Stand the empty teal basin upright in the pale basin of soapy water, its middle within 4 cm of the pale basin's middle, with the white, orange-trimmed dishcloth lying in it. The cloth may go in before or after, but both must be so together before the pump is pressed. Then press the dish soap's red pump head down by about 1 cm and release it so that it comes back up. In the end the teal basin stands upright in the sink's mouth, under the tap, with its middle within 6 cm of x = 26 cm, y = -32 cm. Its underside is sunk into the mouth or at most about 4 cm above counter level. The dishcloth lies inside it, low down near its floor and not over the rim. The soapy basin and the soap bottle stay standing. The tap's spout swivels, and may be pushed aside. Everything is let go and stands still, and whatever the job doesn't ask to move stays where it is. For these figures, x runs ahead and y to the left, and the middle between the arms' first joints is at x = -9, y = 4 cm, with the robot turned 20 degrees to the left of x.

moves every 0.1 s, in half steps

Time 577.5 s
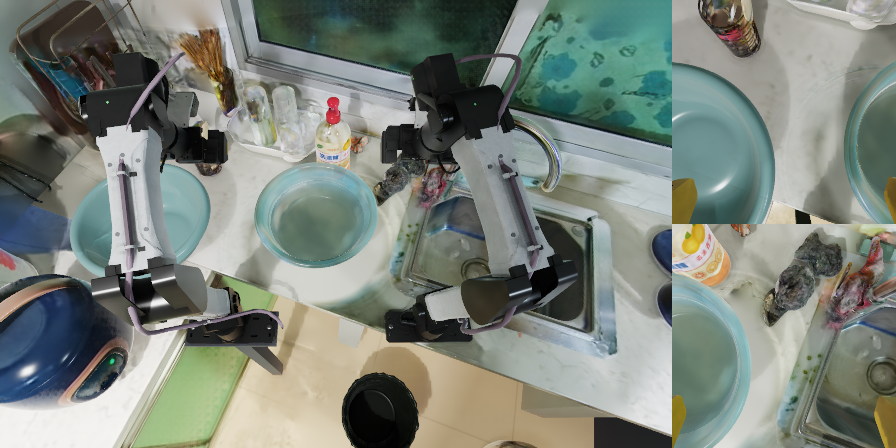C561 R544639367498588547600501501094 L433640367499588547600501501094

R496518526504488501500 L467514501498504500500
R494534554510474500500 L432528501498508500500
R492556584514456501500 L392546505498518498493
R488570600515440499500 L377556512498530498493
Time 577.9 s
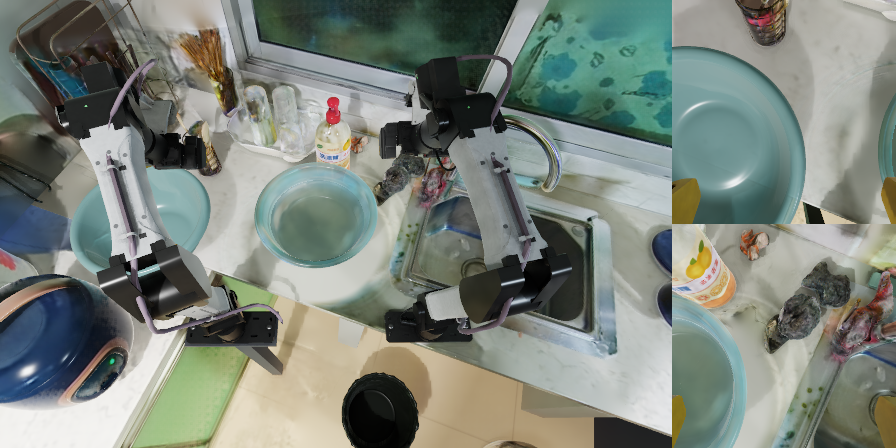C561 R544645379492584554599502512094 L418645366498590543600500505089

R482582609515430499500 L372560515501538496492
R476588609515424499500 L371558518503544497495
R470588606516422500500 L369552520507544497492
R466584605518420500500 L363540525512544503495
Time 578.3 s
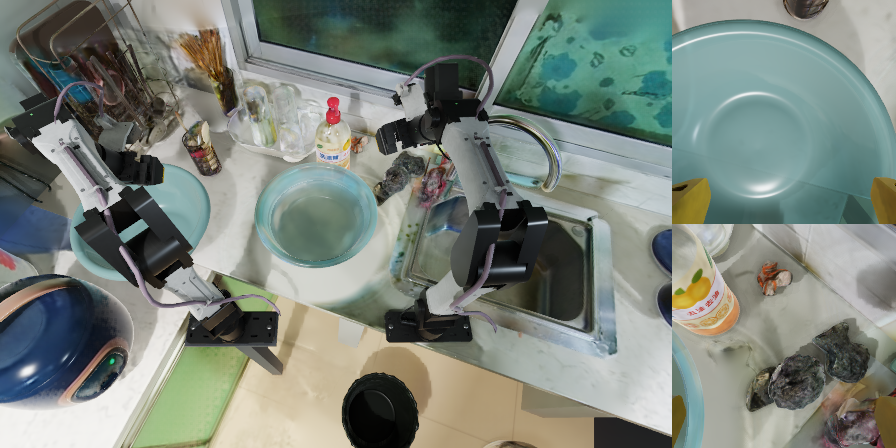C561 R543660400474579556590498544094 L394660366509593537600493494079

R459588602518424502500 L362532523514542503493
R456588599520430502500 L360532522514542503495
R446584597520438504493 L358536522515540505493
R441574598521444505493 L358538522515536507495
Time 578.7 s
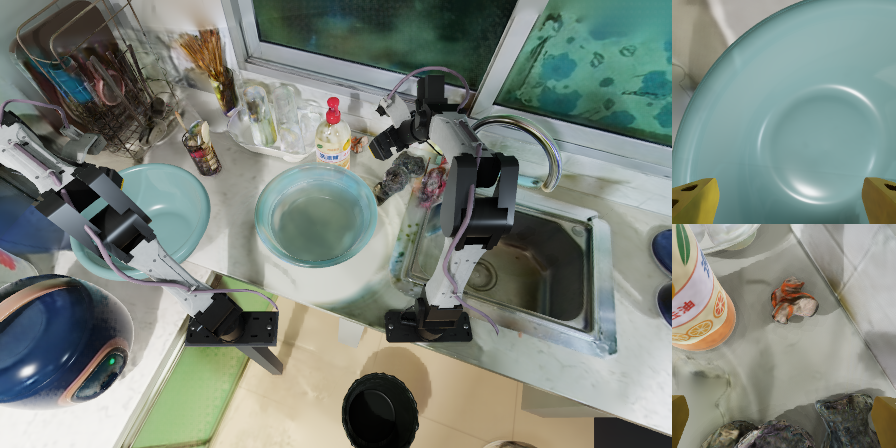C561 R537680416456576548571496570089 L369670368517592535597490479070

R438564595523454505491 L383528519517532514495
R435562590523460507494 L405518520522526519500
R440548569517468506494 L449496517519520515500
R441534554513472505500 L476482517516514510500
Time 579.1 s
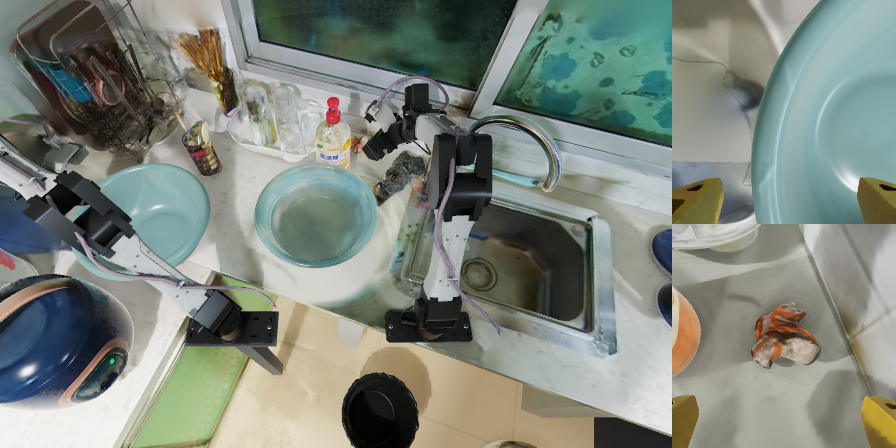C561 R531696429448573545559493581080 L356676368516592536595496469067

R457504536513480505500 L488480516515510507500
R469482528513488505500 L493484513511506505500
R478474518511492505500 L495486511510504502500
R480474518509494504500 L495486511510504502500
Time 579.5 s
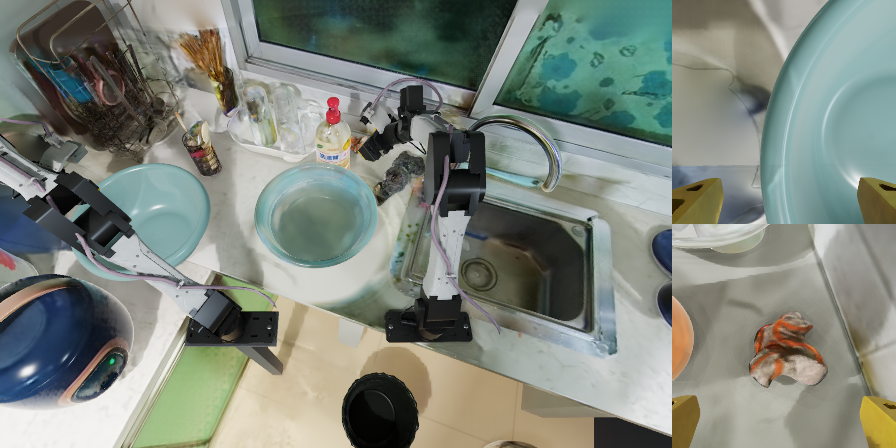C561 R529698431446572544555492583079 L355675369515591538594498467067

R480476516509494504500 L494488509510502502500
R480476516509494504500 L497494505506502499500
R483482511505494503500
R490492506
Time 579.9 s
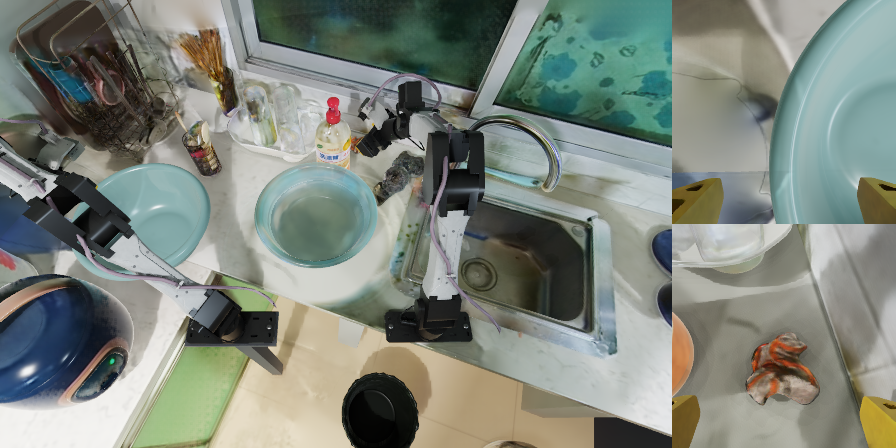C561 R527694433444569545553489584079 L355673370515590541594500466067

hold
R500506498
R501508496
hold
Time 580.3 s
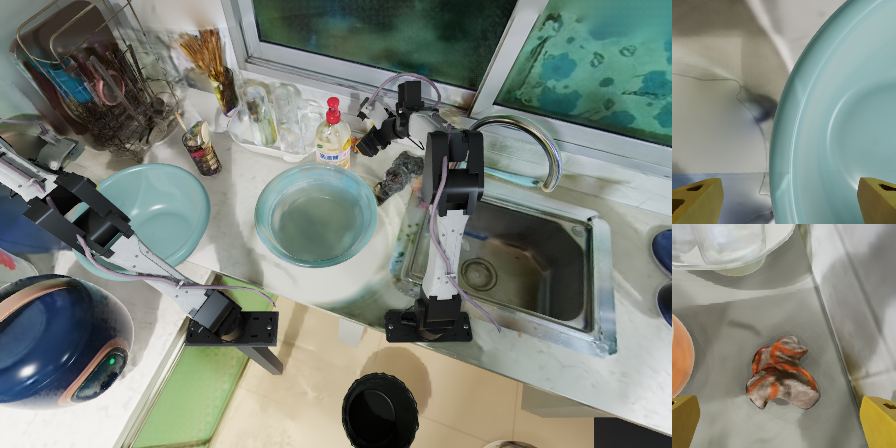C561 R526695433443569545553489584079 L355673370515590542594500466067

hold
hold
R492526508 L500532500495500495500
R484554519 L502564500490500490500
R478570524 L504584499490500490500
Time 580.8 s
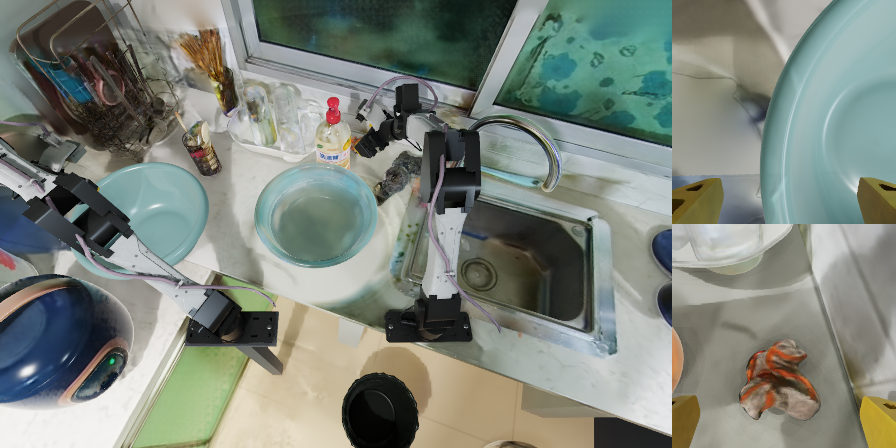C561 R525700435443569545552489585079 L354677370517590541594498466067

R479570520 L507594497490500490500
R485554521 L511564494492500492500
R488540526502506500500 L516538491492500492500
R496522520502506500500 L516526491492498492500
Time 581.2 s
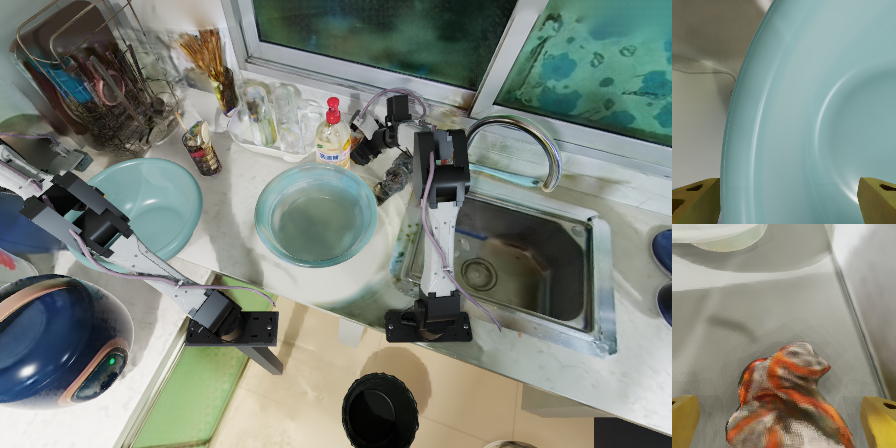C561 R521710437442569543551490586079 L353684371517590541594498466067

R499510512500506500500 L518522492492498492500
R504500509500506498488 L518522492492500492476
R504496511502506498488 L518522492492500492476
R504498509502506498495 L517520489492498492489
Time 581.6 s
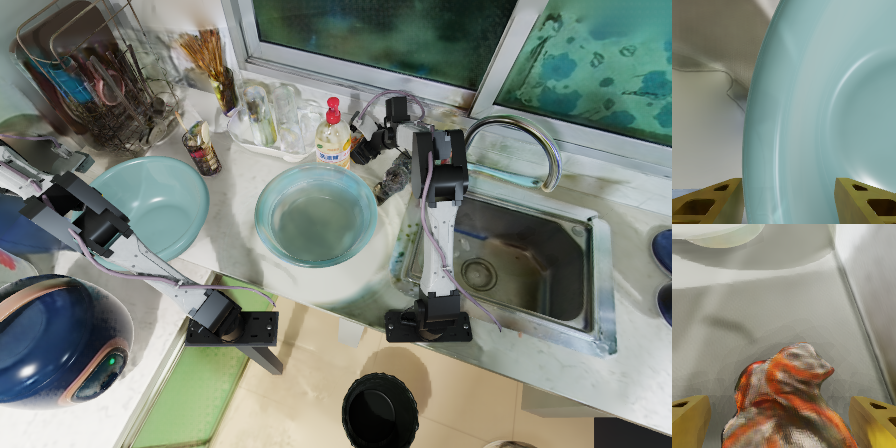C561 R521711437442569543551490585068 L353686371518590540594496466044

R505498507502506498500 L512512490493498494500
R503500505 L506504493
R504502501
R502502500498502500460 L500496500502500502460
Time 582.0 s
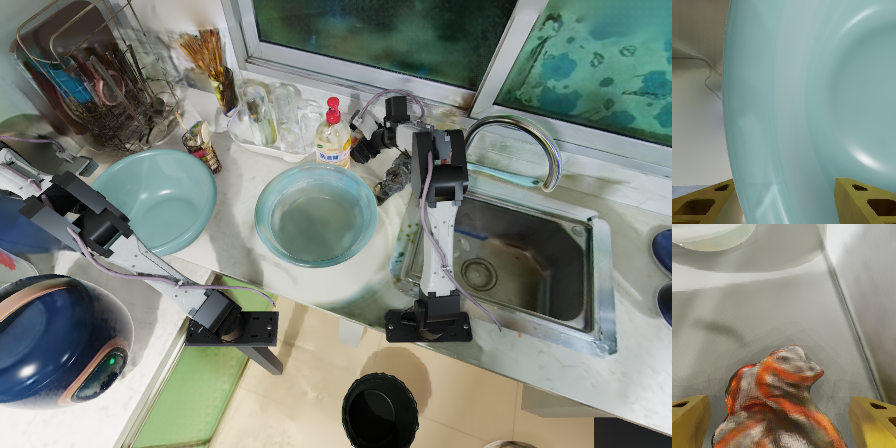C561 R521711438443569545553489584058 L356688369522591536594490468036

R502502498500502500460 L492494507503500505460
R500500498500500500460 L493492505505506507473
R500502498500500500460 L487492505504504509474
R501502496498500500460 L487492505504504509475
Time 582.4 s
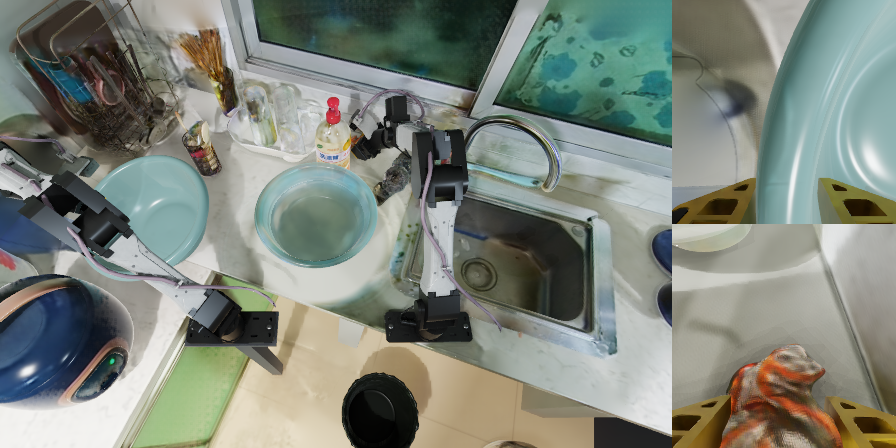C561 R522711439443569545553489584043 L357688368524590536594488469027

R501502496498500500460 L489494506504504509475
R501502496 L489494506504504509490
R499502496 L491494504502504509490
R501502496 L491494502503504507490
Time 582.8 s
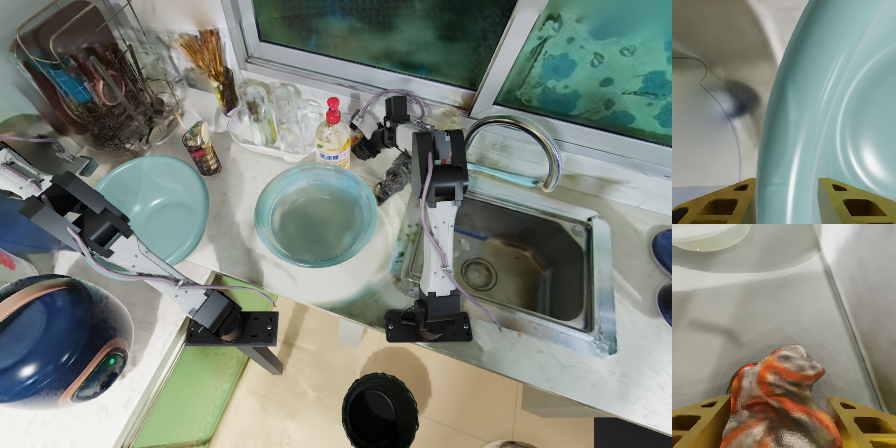C561 R522711439443569545553489584043 L356688369523590536594489469027

R499502496 L491494502503504507490
R499502496 L491496502503504507490
L493496503503504507490
L493494503503504507490
L493494503503504507490
R509470486 L492460498503500505490
R518440473 L493424494503496505490
R528404465 L521392490502486502490
R537372471508502502490 L550388488501474496477
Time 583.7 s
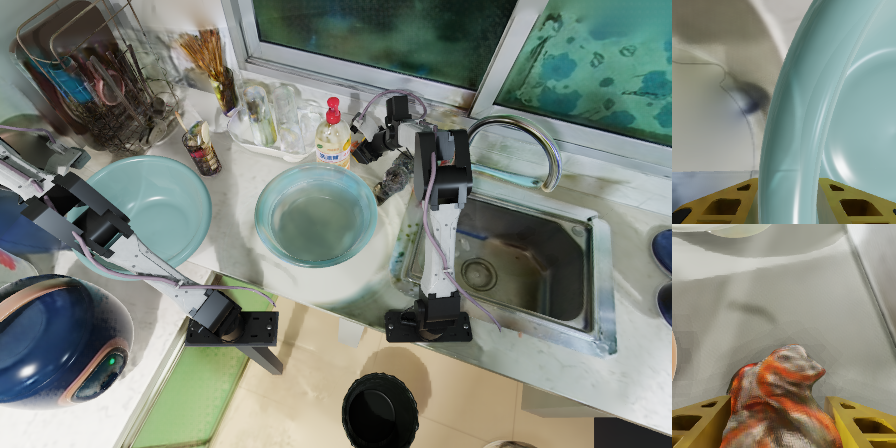C561 R522707431444573539553495585043 L356679368518591536595493469025

R544336475514508501490 L589384479500464492477
R556320469512514501490 L612366476504456493477
R562316462508520500490 L633370484505458495490
R562320459506526499490 L641388492508462493490
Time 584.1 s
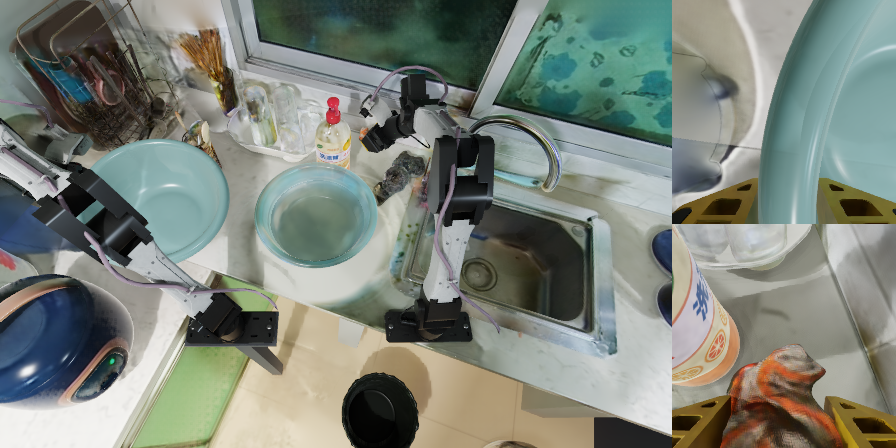C561 R529684422447574540558497582043 L371661363511592538598496483024

R556324451504534499490 L649428500505472489490
R549318445505538497490 L655456504503480486490
R532318431505544497490 L658478508502488484490
R517324422505550497490 L659484511501492486490
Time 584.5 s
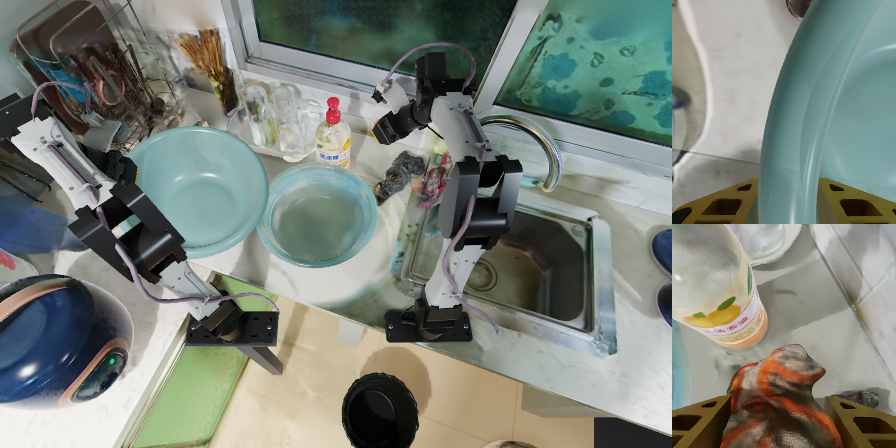C561 R534663408457579543571501570043 L395655365509592539599496485024

R498344407503552497490 L657486510501496486490
R479364399501554496490 L657488510501496486490
R483390418500550498490 L669502507496498483490
R495408441504546499490 L656506508495496485490
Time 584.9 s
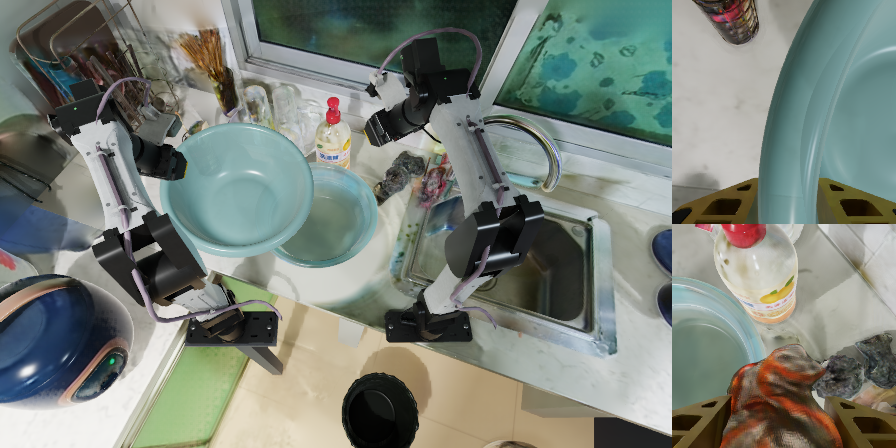C561 R529646389468584545584503554043 L421654368513591539597496477024

R509436477508534500490 L649498504496494489490
R513456497510524500490 L645496501496492489490
R515462507510514500490 L641506501496492489490
R511464507510508500490 L633516501494488489490
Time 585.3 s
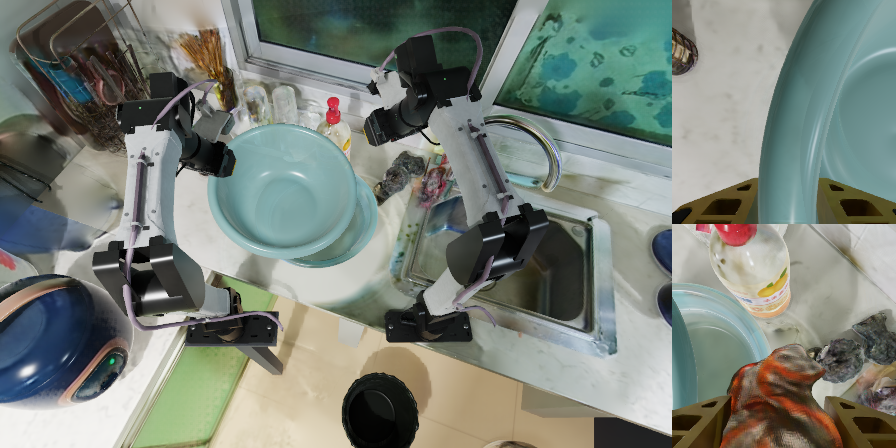C561 R529643387474585546589503545043 L446655372515591539595497469024

R507462508512504501490 L597544499494486489490
R505464507512504501490 L562566497494482489490
R505472505510502500490 L528582492492482490490
R503480503506502501490 L515584489494484490490
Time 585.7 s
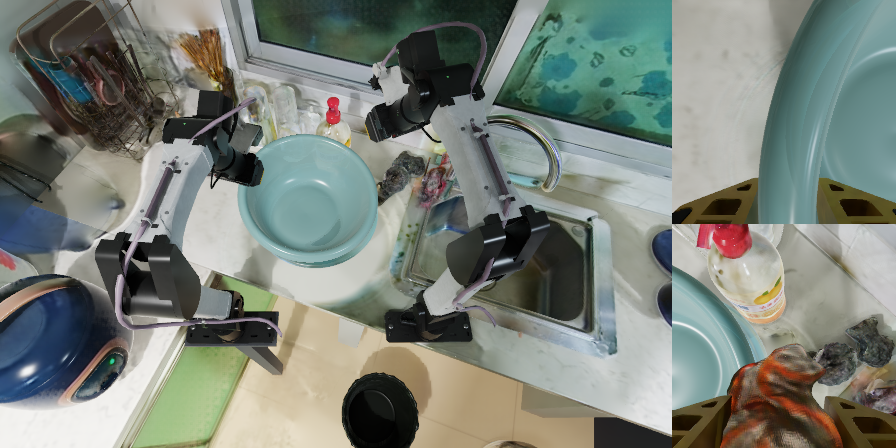C561 R530640388475583550590501544043 L456667374516591539596495471024

R502486500 L511564488496488491490
R500490500 L503550484495490495490
R500496498 L498540489495492497490
L496538491496492499490
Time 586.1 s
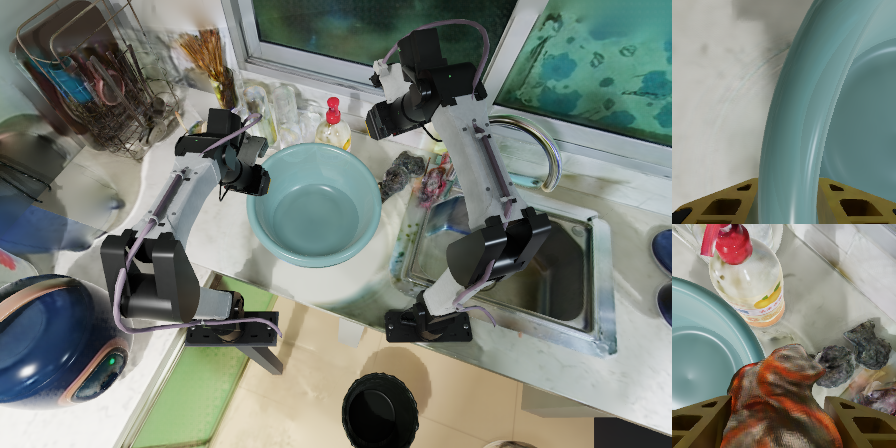C561 R530639388474582551590501544043 L458676374519590539596492472024

L496526489496494501490
L495516487493494503490
L493510486493494503490
L491510486493492503490
L491510486493492503490
L490510488493492503490
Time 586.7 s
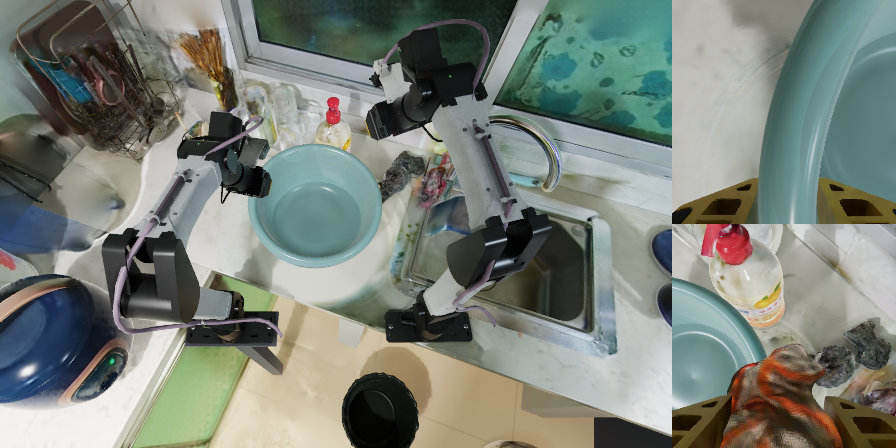C561 R530639388474582551590501543043 L458677374520590539596491472024

L490510488493494503490
L492510488495494503490
L494508490495496503490
L493506492
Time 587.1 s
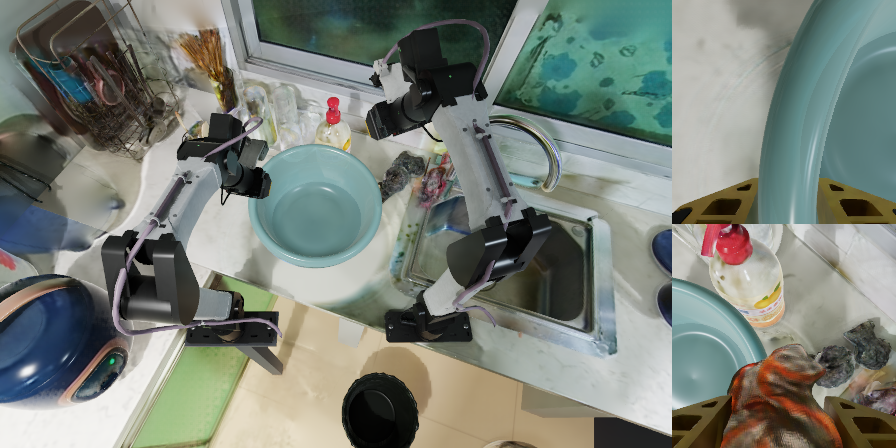C561 R530639388474582551590501543043 L458678373519590539596490474024

L493506496
L495504497
L495504497
L496504499
L494504499
L496504499
L496504499499500504538
L496504499499500504538
L499500504502500500528
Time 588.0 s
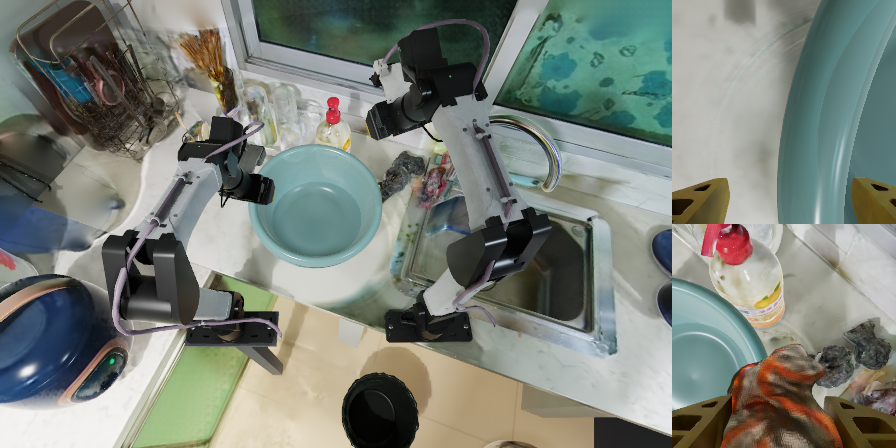C561 R530639388474582551590501543043 L455680371513593535597496477061

L513488513506504491500
L518488512507506489500
L518488512507506489500
L517490508504504491500
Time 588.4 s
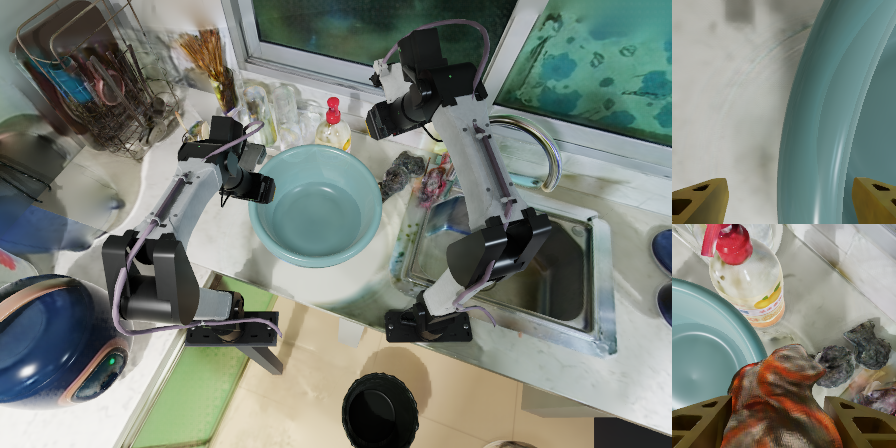C561 R530639388474582551590501543042 L456680372514592537597495476061

R476518487498498498490 L513460505502502492500
R451534471497494497490 L507428504
R417562449493490496490 L477390511
R401586437487492493490 L449372519509500498500
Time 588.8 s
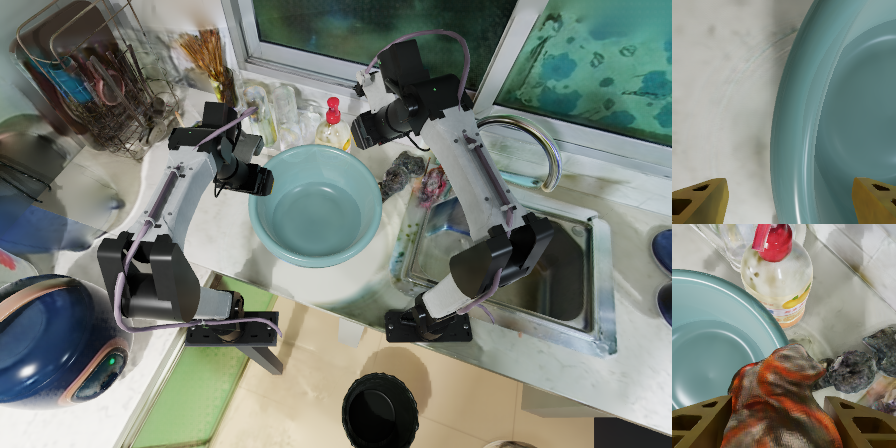C561 R519642382471582550587501549042 L454669371517592534597491476061

R396600434486494491490 L405396524508502500500
R400604435486496491490 L380424525508504500500
R413614442488500491490 L364450521506508501500
R422624446488502491490 L365456519506512501500
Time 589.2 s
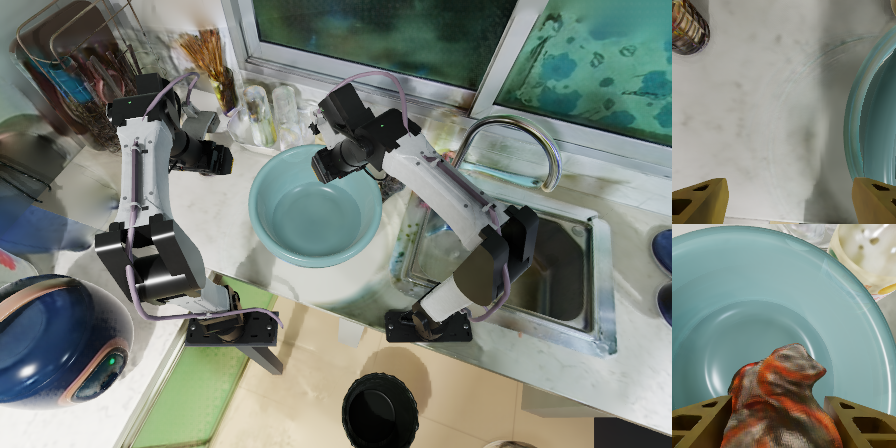C561 R500656371468584544583501556042 L433658374516592535598490482061

R446646455488504489490 L371456518508516502500
R463666465490506490490 L375454519510516502500
R485676476488506487490 L400460517510516502500
R500674480489506485490 L423468516510514502500
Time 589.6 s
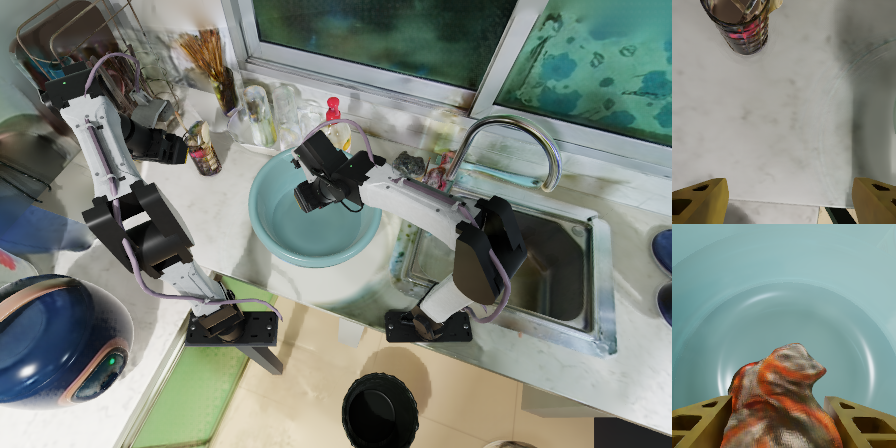C561 R491677367467584543582503556042 L411653377517592535597490480061

R510646484491504486490 L461476510508512502500
R514620485491504486490 L485482505508510500500
R513598487492502488490 L500486502506506499500
R513590488494502489490 L500488500
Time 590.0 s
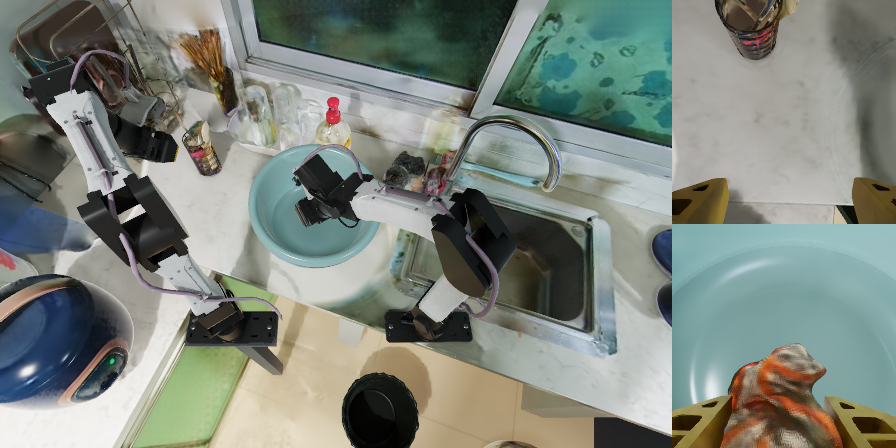C561 R490691366469585543583503555042 L408652377518591536596491475061

R516574485492500488490 L500488500
R518558485492500488490 L500490500
R515544487494500489490 L500490500
R513540488494500490490 L500494500
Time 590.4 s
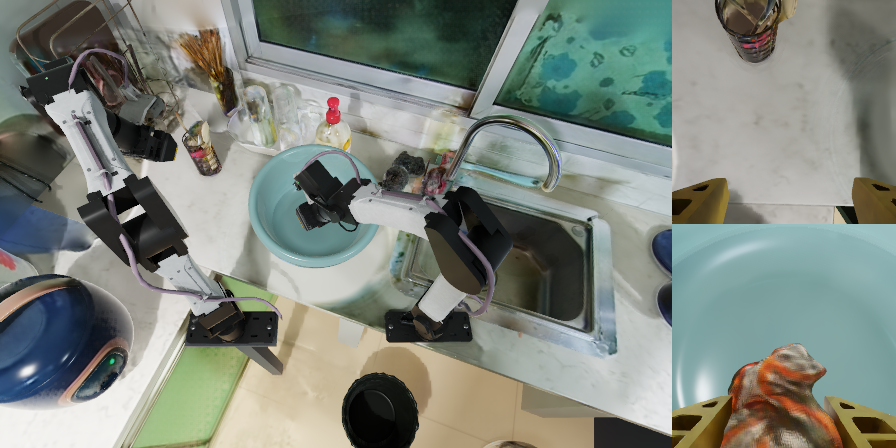C561 R491694366470585542584502555042 L408650377519591537596491475061

R513540488494500490490
R513540488494500490490
R513534488496500491490
R508518493497500493490
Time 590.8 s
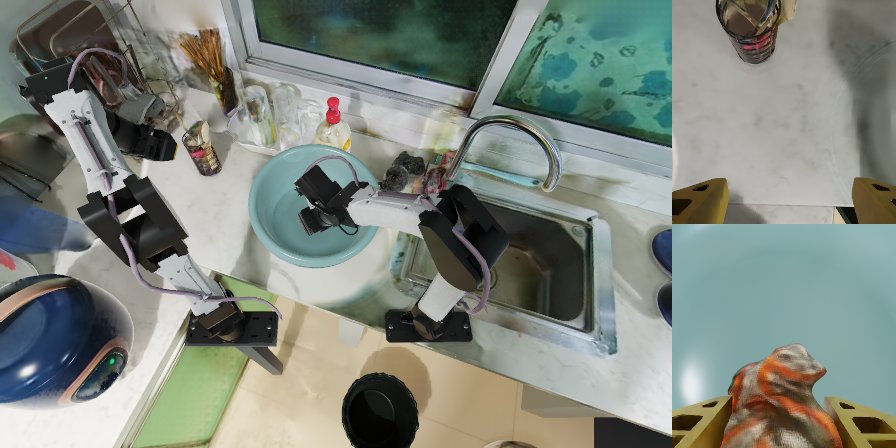C561 R492698364473587540584501555042 L408650378519591538596491475061

R502506498
hold
hold
hold
hold
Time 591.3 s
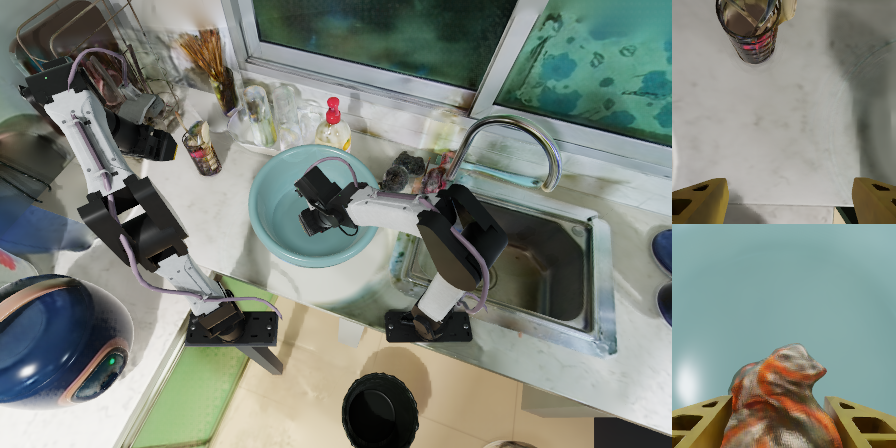C561 R493699364474588540584500555042 L408650378519591538596491475061

R498498500500500500533
R498498500500500500533
R498498500500500500526
hold
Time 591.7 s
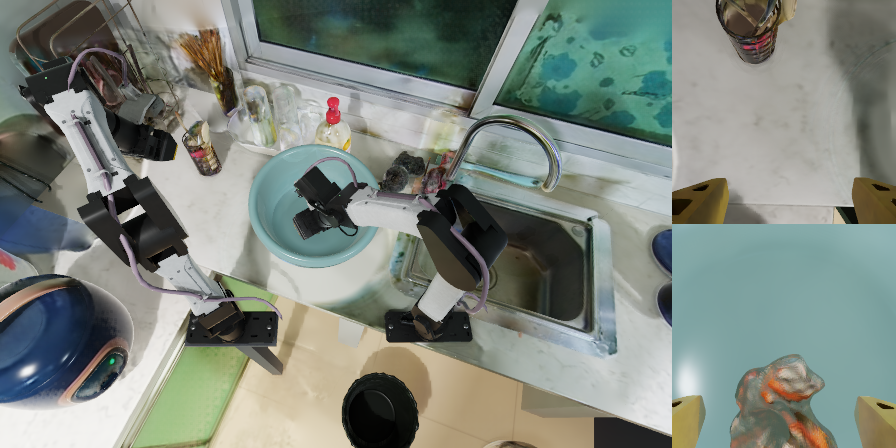C561 R493699364474588540584500555074 L408650378519591538596491475062

hold
hold
R500460502
R500422502
R489360514505500507500
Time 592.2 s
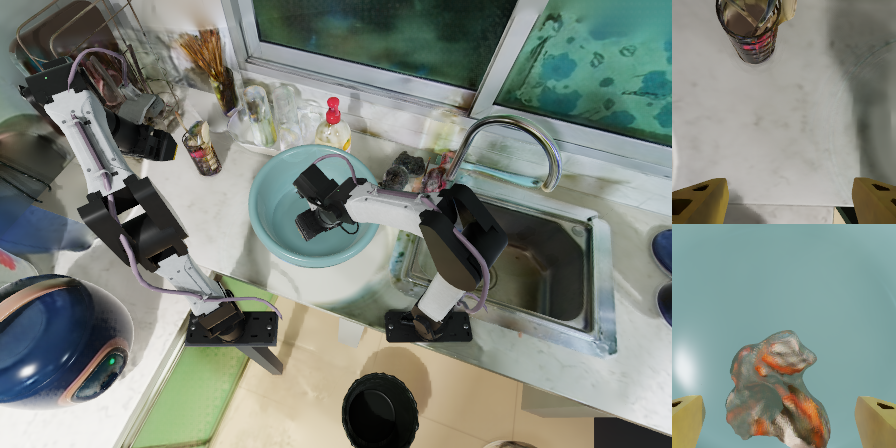C561 R495696362480591535583497555074 L408650378519591538596491475062

R480310524511500515500
R481284541518506518500
R489286551521514517500
R503308577530536515480
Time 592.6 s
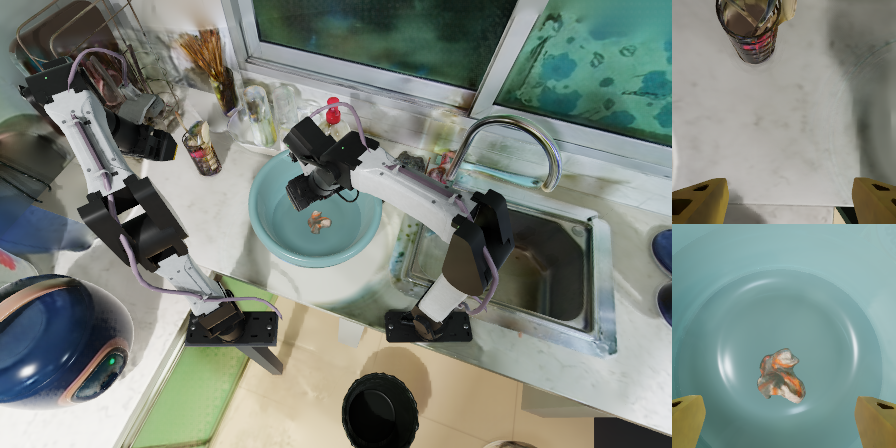C561 R492664366476588541585498553069 L408650378519591538596491475062

R514328602538554513480
R528372621541574509466
R541400630543586508475
R549418630546592506469
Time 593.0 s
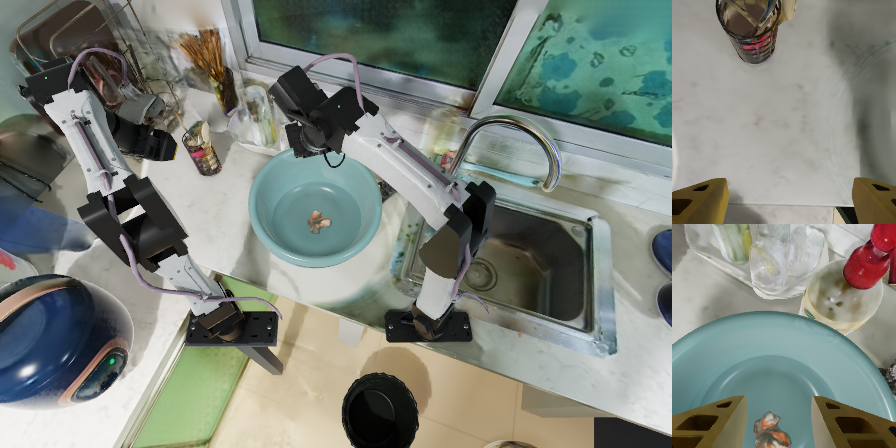C561 R492643383489576564597495523025 L408650378519591538596491475062

R554422627548594506479
R551432603543580508481
R549440585539568509490
R542456552527546506500
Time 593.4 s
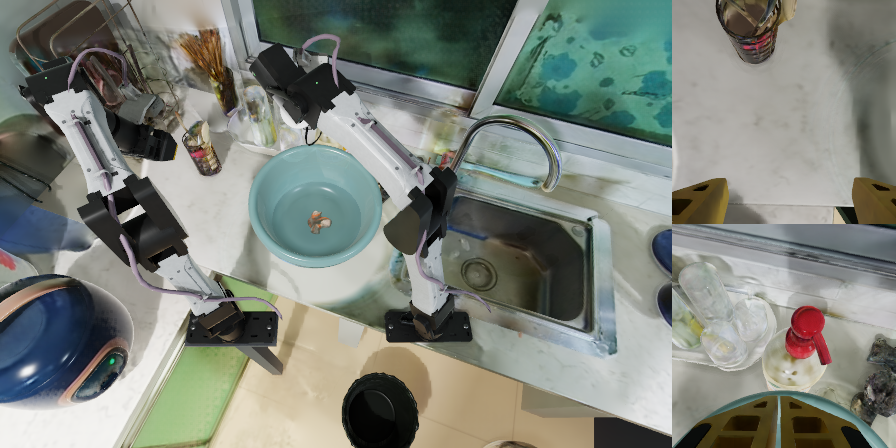C561 R495635398514564576599496486000 L408650378519591538596491475062

R534468532520528504500
R527480516512516503500
R524484513508510502500
R520486511506508501500
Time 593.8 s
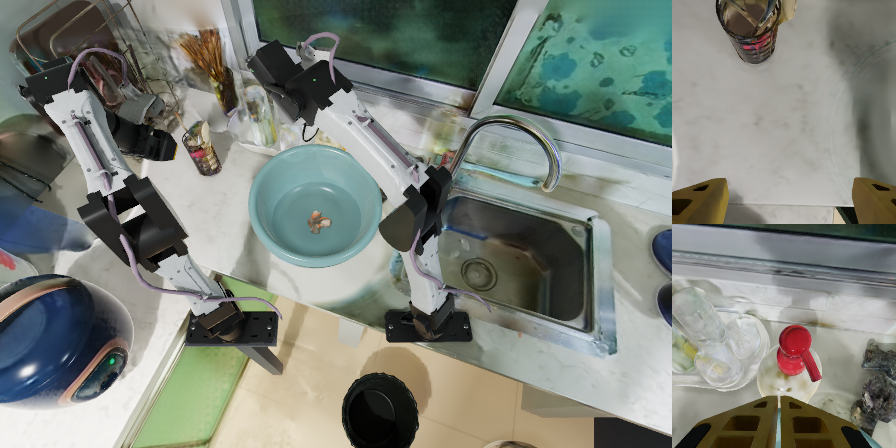C561 R496634400518560578598497479000 L408650378519591538596491475062

R520488511506508501500
R516488510504506501500
R509490506
R503492503
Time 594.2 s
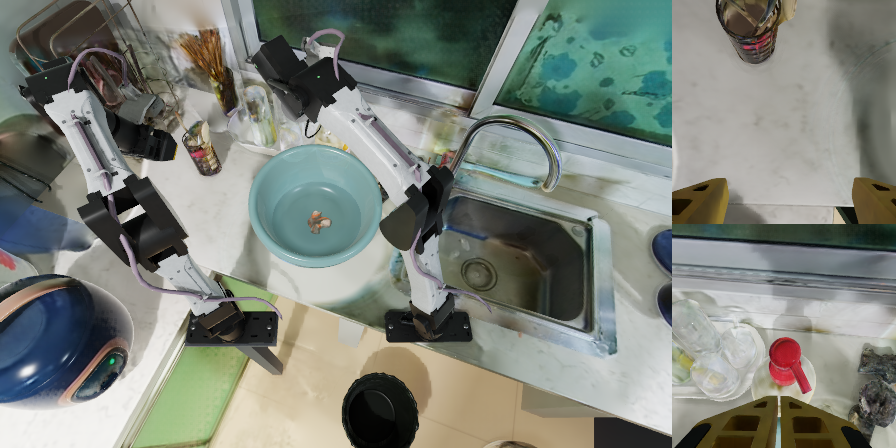C561 R499632401520558579597498476000 L408650378519591538596491475062

hold
R500504500
R500504500
R500504500
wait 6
R508512528
R516522557
